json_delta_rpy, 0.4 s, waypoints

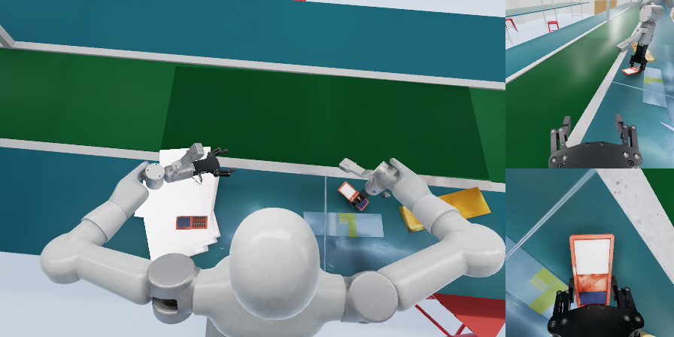R 392 -363 41, 2 9 -100, 77 -64 -4, 52. L 442 145 221, 40 -87 -28, -91 -42 1, 69. Camera -30 51 1308, 38 0 -92, 5 -100 2

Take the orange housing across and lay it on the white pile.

{"right": {"position": {"x": -11.6, "y": 75.5, "z": 66.2}, "rotation": {"roll": 22.5, "pitch": -10.8, "yaw": 6.5}, "grip": 0.53}, "left": {"position": {"x": -34.8, "y": -39.8, "z": -9.8}, "rotation": {"roll": -4.7, "pitch": -1.6, "yaw": -7.8}, "grip": 1.00}}
